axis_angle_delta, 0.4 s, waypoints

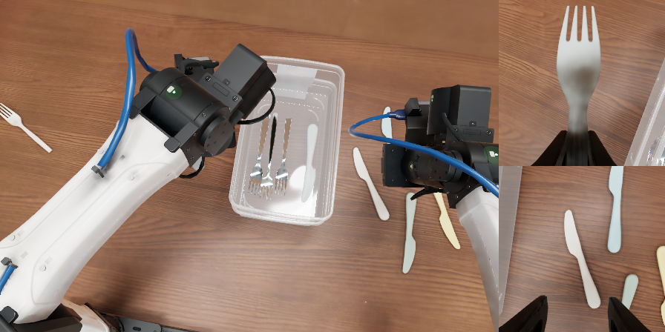R 375 -222 170, 34 2 -94, 17 -98 4, 41. L 360 132 229, 38 30 -87, 35 -92 -17, 14. Camera 141 3 754, 30 5 -95, 17 -99 0

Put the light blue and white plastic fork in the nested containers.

right position: -1.4 -2.3 -4.2; rotation: 0.14 -0.02 0.99 17.9; gripper: 4.6
left position: 2.8 -10.7 -2.0; rotation: 0.44 0.13 -0.89 13.3; gripper: 0.0
